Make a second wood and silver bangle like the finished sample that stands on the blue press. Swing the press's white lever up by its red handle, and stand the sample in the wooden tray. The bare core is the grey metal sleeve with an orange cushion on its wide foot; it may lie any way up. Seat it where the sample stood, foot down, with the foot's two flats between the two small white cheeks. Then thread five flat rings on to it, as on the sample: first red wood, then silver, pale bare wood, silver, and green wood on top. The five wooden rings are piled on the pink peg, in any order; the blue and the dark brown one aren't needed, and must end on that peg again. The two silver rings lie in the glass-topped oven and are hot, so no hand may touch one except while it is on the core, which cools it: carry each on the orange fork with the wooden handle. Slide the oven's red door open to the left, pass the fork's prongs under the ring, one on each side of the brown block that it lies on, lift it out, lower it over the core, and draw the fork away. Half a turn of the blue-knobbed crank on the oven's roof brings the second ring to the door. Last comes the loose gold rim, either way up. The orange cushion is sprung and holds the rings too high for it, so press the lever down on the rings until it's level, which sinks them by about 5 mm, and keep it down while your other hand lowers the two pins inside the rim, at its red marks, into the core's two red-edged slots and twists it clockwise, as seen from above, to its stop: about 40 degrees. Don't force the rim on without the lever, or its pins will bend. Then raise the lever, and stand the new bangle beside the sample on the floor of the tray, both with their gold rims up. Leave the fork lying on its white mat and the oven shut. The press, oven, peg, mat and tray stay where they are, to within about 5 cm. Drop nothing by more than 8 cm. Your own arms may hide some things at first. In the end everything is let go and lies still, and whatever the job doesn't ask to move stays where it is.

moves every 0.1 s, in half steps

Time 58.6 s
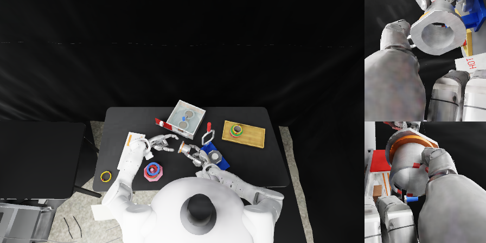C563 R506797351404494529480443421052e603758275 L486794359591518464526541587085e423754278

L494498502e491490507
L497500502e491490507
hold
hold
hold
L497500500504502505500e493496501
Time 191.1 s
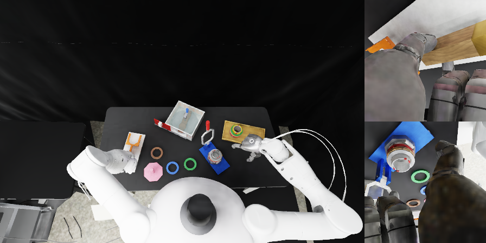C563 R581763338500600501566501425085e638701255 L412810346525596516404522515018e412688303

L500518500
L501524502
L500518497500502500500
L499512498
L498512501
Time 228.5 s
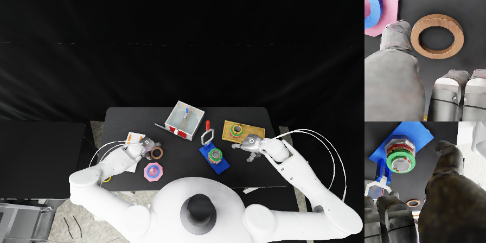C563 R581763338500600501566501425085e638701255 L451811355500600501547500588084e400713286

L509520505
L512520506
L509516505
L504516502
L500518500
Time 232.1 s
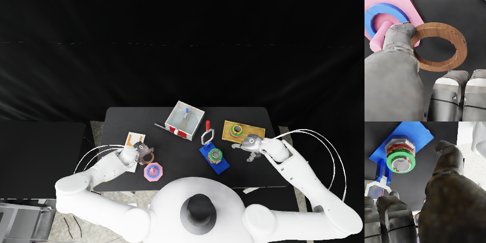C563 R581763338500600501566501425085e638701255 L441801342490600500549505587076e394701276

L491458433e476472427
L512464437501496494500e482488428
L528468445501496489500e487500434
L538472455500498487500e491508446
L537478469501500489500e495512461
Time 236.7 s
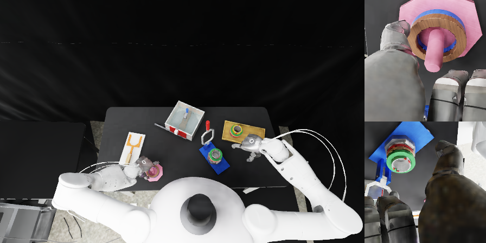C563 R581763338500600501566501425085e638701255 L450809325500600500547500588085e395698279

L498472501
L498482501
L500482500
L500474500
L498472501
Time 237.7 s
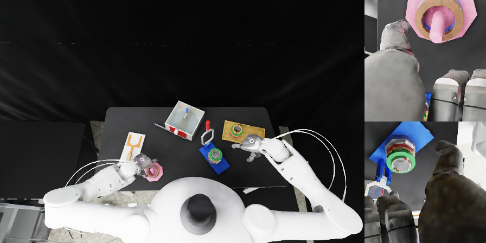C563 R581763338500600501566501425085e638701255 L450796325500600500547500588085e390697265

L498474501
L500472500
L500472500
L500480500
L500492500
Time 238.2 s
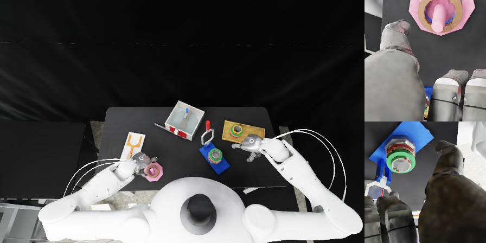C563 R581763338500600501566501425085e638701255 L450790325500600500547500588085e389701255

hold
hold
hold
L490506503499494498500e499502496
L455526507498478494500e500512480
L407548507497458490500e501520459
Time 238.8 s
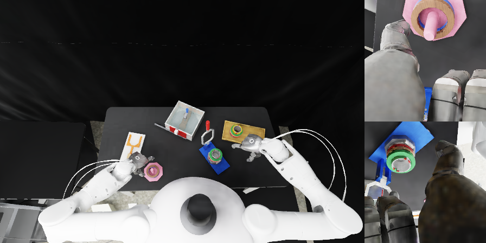C563 R581763338500600501566501425085e638701255 L442794327503600499536499593085e389702252

L358564494494442489500e501520443
L317568470495432494500e506512432
L291560443497430502500e509498430
L288544419499436511500e511488436
L321522416498448514500e511482449
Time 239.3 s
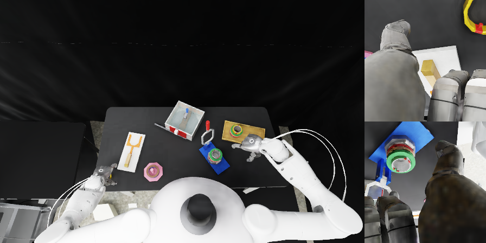C563 R581763338500600501566501425085e638701255 L391808314502600500476500597085e391703236

L388506440499468508500e507486469
L459502476500490503500e503494488
L495500496
L500500500
hold
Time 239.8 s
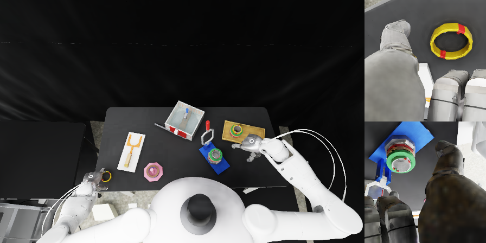C563 R581763338500600501566501425085e638701255 L381808309500600500468500595085e392702233

hold
L495506509500500500496
L490512520
L491512525
L495508516500502500500
L495510514
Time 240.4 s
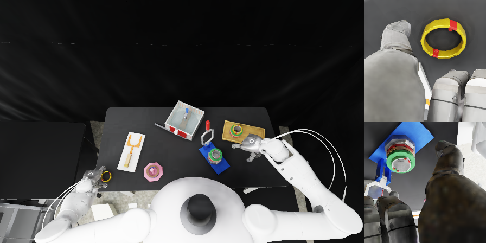C563 R581763338500600501566501425085e638701255 L379811313500600500468500595083e390702239

L492514516
L493514521500502500500
L497520512
L501526504
L500524500
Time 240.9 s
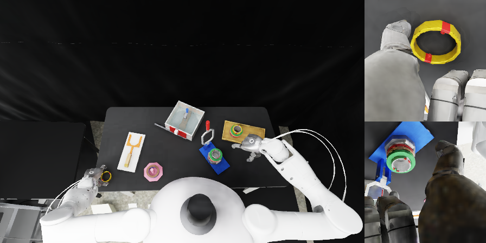C563 R581763338500600501566501425085e638701255 L377816316500600500469500595083e389703249

L500516500
L500512500
L500506500500500500485
L500502500500500500485
L499500498501500502495
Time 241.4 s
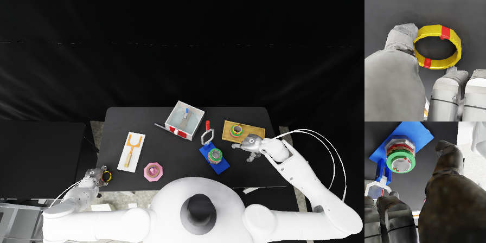C563 R581763338500600501566501425085e638701255 L377818316500600500469500595068e389703253

hold
hold
hold
L500500500500500500489
L500500500500500500489
hold
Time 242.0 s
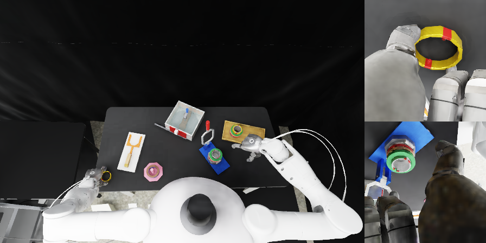C563 R581763338500600501566501425085e638701255 L377818316499600500469499595061e389703252

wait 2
L500488500
L500476500
L498472501
L498472501
L500482500
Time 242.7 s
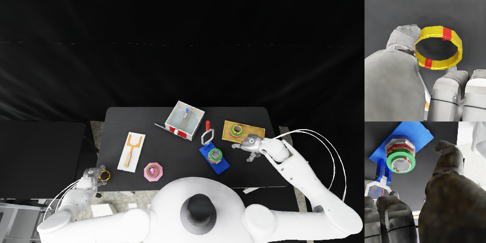C563 R581763338500600501566501425085e638701255 L377813316499600500469500595061e390703244

L500482500
L501474502
L500472500
L500472500
L500482500
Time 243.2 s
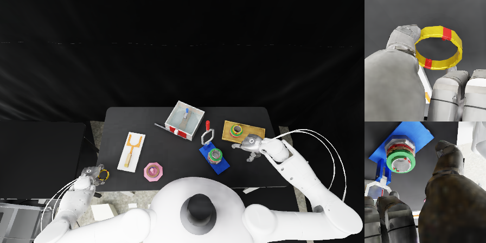C563 R581763338500600501566501425085e638701255 L377806316499600500469500595061e391703237

L500494500
hold
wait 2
L505500506500504500500e498500507
L516500523500510500500e496500521
L533498543500520500500e494498541
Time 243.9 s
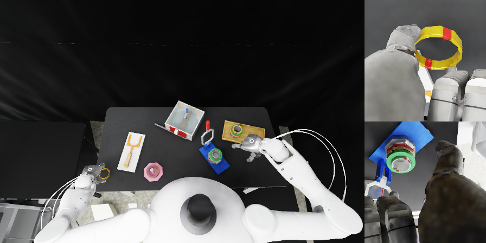C563 R581763338500600501566501425085e638701255 L380806319499600500475500597061e390703240

L552498561503530500500e493496559
L572500573503540500500e493498576
L591500581501548502500e497498591
L611502584500552500500e505500600
L627506578500556500500e514498613
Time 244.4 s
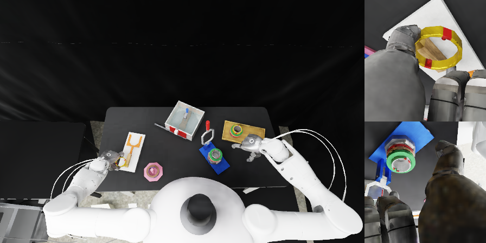C563 R581763338500600501566501425085e638701255 L404806339499600501517499599061e391702262

L640498581503562500500e527494619
L653502563500566500500e537498619
L659504548500568500500e550498616
L664506532500568500500e562498612
L663506517500566500500e570500603
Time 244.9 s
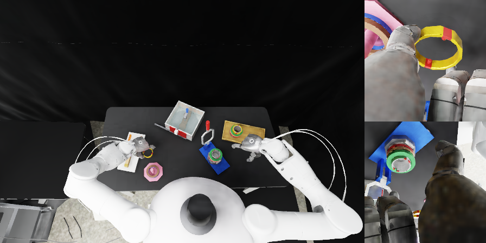C563 R581763338500600501566501425085e638701255 L446807354501600502571498570061e403701293

L656506502500564500500e575500593
L647506487498560501500e580500583
L632506478498556501500e580502570
L616506473498550501500e577502557
L598506469498544501500e570502544
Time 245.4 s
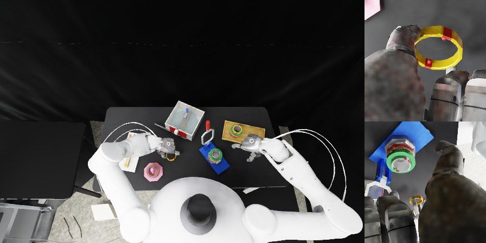C563 R581763338500600501566501425085e638701255 L483808349500600501597499524061e423702312

L578504473500536500500e557502531
L554504478500524500500e542502521
L530502487498514501500e524502512
L511500494500506500500e511502504
hold
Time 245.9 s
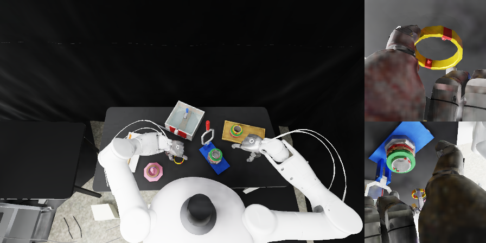C563 R581763338500600501566501425085e638701255 L493809345500600500600500508061e431702317

hold
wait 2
L501512502
L501524502
L500522497
L500522497
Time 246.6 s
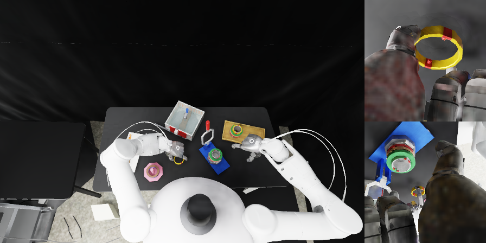C563 R581763338500600501566501425085e638701255 L493813345501600501600499508061e432704317

L502524499
L500522497e521508507
L499512498e519500508
L501508502
L501510502
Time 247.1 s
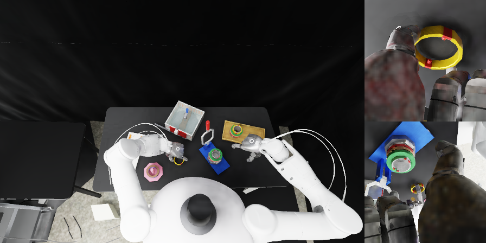C563 R581763338500600501566501425085e638701255 L492817345500600501600500508061e436706318

L502506499499500498510
L502502499499500498510
hold
hold
hold
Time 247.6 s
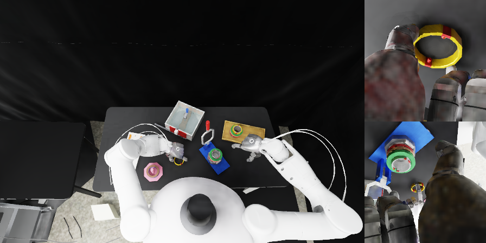C563 R581763338500600501566501425085e638701255 L493818345501600500600499508064e436707318

hold
L500500500500500500512
L500500500500500500512
L500500500500500500506
hold
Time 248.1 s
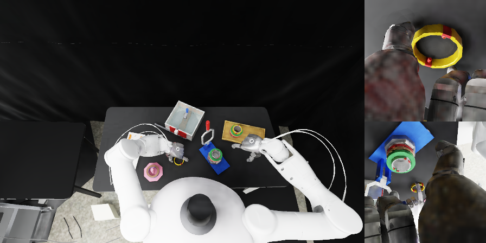C563 R581763338500600501566501425085e638701255 L493818345501600500600499508075e436707318

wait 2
L500488500
L500476500
L498472501
L498472501e502468503
L498472501e504468502
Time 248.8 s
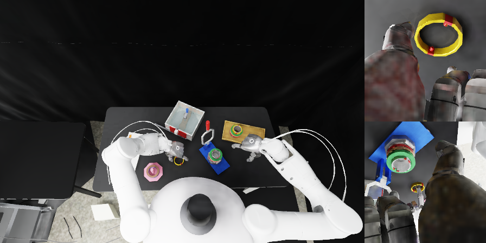C563 R581763338500600501566501425085e638701255 L493812345501600500600499508075e435702318

L500474503
L497486502
hold
hold
hold
L484498492496494501500e492490496
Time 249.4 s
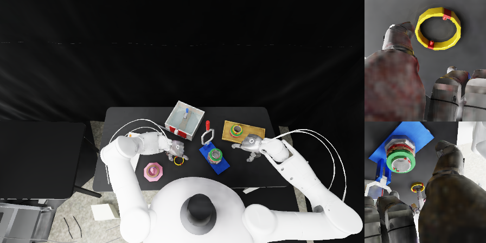C563 R581763338500600501566501425085e638701255 L492809345501600499600499509075e433698317

L448486469490480500500e468468485
L415472442482460496500e441444467
L404460425477444493500e428434453
L419456419475438491500e429438444
L446460431480444490500e440454445
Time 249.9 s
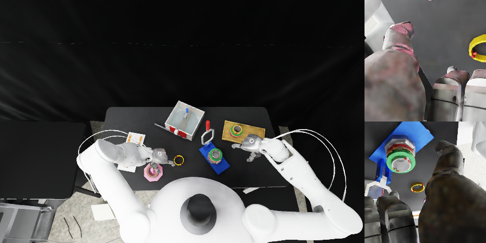C563 R581763338500600501566501425085e638701255 L472801326511598482586500551075e419685308

L472474458488464491500e463474463
L492488486496486495500e486490485
hold
hold
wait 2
R497502515502500503500e499506511
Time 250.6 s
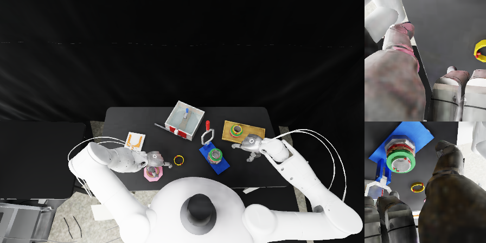C563 R581763339500600501566501425085e637702257 L469798322516597480580500560075e415682304

R485504555513500510500e497516535
R470504602525498516500e492522565
R460498638533498520500e482520590
R451482662541496516500e472508608
R451468665544494511500e462492614
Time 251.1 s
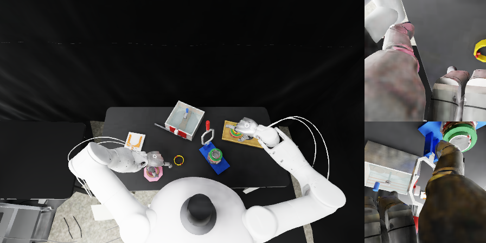C563 R573762373486594530565532431085e633705277 L469798323516597480580500560075e415682304

R456452656546492504500e453476605
R465440634543492500500e452466588
R475440601536494497500e459464565
R484458558523496497500e473474537
R493482521507498499500e490490513
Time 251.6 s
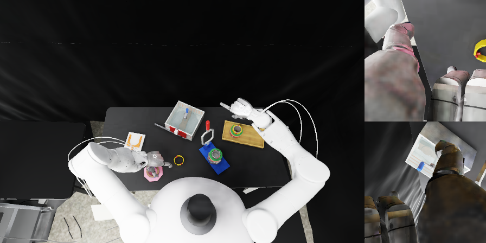C563 R567750399484581556568550447085e623698295 L469798323516597480580500560075e415682304

R498496504
hold
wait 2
R480496498502492496500e493494508
R430482491509470488500e475476527
R374464479518444478500e454452546
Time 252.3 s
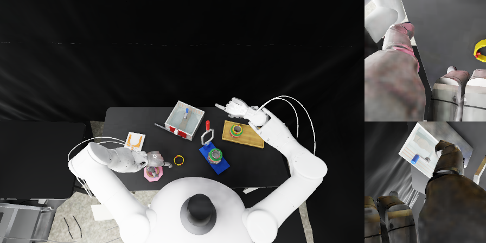C563 R556748398479580557579547462085e619694299 L469798323516597480580500560075e415682304

R351458462525428468500e435428553
R363464444526420459500e420410547
R395472440525420450500e413402535
R435478446523432449500e418408518
R471484459518448455500e432426504
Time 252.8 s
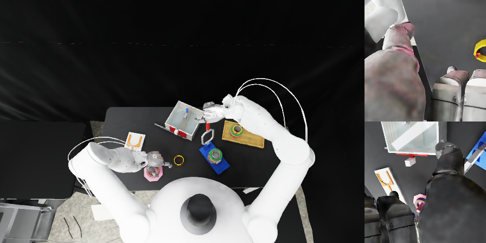C563 R529741384473578556594509532085e600672308 L469798323516597480580500560075e415682304

R491490479511470471500e457454500
R497494492504488489500e483484498
hold
hold
hold
hold
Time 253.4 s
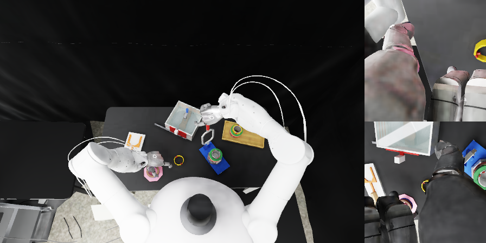C563 R528740382475579556591500541085e595667308 L469798323516597480580500560075e415682304

R500504500501500502483
R502508499501500502483
R503510498500500500477
R500510497500500500483e488490501
R500510497498500501477e486490501
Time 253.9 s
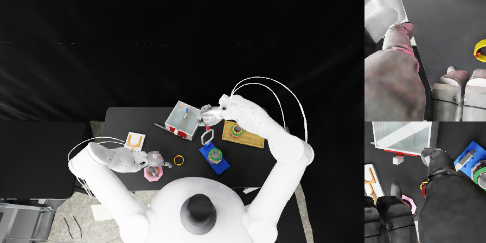C563 R529742381474578557591501541045e595667308 L469798323516597480580500560075e415682304

R500508497500500500484
R502510496500500500478
R502510496500500500483
R502512496500500500479
R503514498500502500486
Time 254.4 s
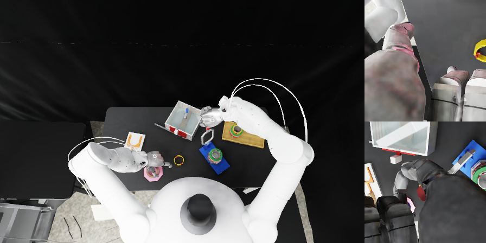C563 R529745380474578557591500541000e595667308 L469798323516597480580500560075e415682304

R508516491
R512516483497500500500
R512514480
R509508488
R510500487497502500500
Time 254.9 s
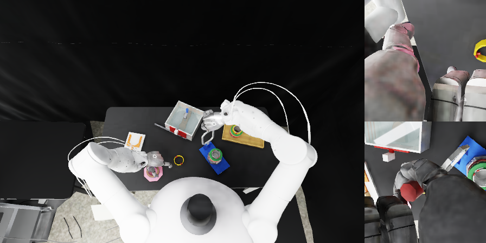C563 R532748376475579556592501540000e598668307 L469798323516597480580500560075e415682304

R512496480
R514494479497500500500
R516494478496500498500e508484484
R514494476496502498500e508482484
R513494477
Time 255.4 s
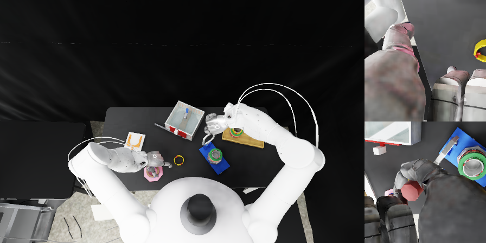C563 R536747370477581553592501539000e601664303 L469798323516597480580500560075e415682304

R511494484498500501500
R511496484496502501500
R514500479494502499500
R516500478494502499500
R514500476
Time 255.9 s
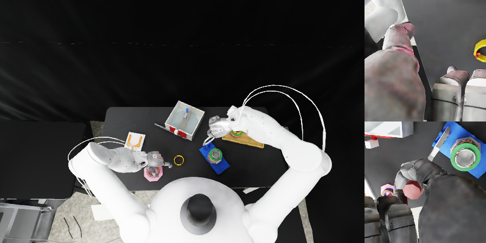C563 R539747365478583550593502538000e604663299 L469798323516597480580500560076e415682304

R514498476496502498500
R514498479494502499500
R511498484
R511502481494500499500
R514504479493500498500e503492490
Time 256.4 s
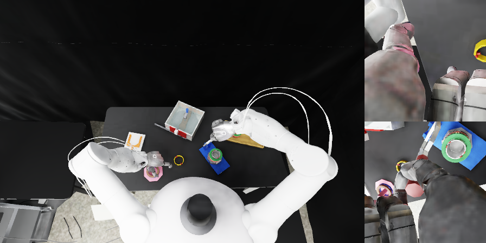C563 R543747359479586547593503537000e607662296 L469798323516597480580500560076e415682304

R516504478496502498500
R514504476494502499500
R514504479
R514504479494502499500
R509502483
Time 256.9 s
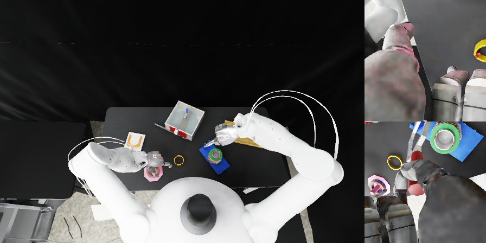C563 R547748353481588543594503535000e609661292 L469798323516597480580500560076e415682304

R509506483496500498500
R512508480494502499500
R514508479494502499500
R514510479494502499500
R514510479494502499500
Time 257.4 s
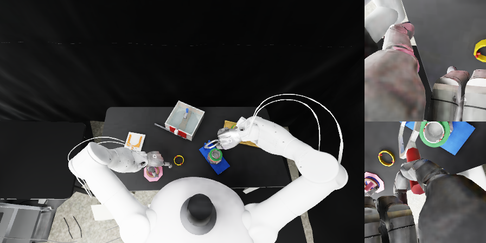C563 R551750348482590539594504534000e612660290 L469798323516597480580500560076e415682304

R514508479494502499500
R511506484
R511510484496500498500e496492495
R512512480493502498500e495492496
R512512480494502499500
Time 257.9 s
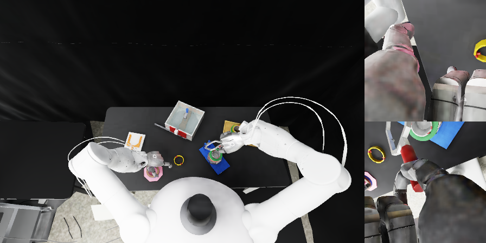C563 R554753343484592534595505532000e613660288 L469798323516597480580500560076e415682304

R512514480494502499500
R512514480494502499500
R512514480496500498500
R511510484496500498500
R509512485494502499500e493492501
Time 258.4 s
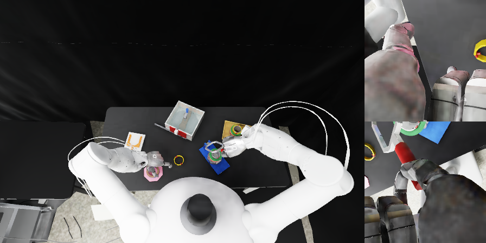C563 R557757338485594530595505531000e614661287 L469798323516597480580500560076e415682304

R511516484494502499500e492494503
R511518484495500496500
R512518483495502496500
R512518480494502499500
R511518481494502499500
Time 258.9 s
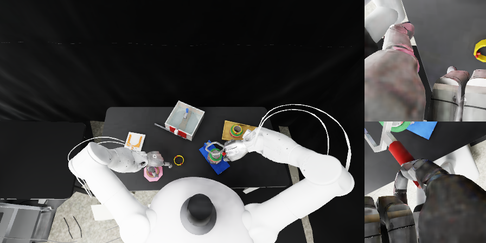C563 R560761333487596526596505529000e614661287 L469798323516597480580500560076e415682304

R507514487
R509516488494500499500
R510520487493502498500e491498512
R509522485493502498500e490498510
R509522485
